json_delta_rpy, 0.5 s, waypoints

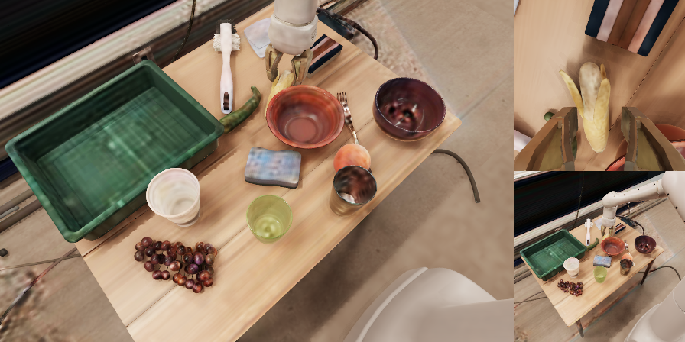R 635 -138 38, -8 20 -98, -94 -35 0, 66. Camera 297 271 618, 33 -31 -89, -69 -72 -1

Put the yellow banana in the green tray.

{"arm": {"position": {"x": -1.6, "y": 2.9, "z": -16.5}, "rotation": {"roll": -0.1, "pitch": 0.1, "yaw": 0.1}, "grip": 0.40}}
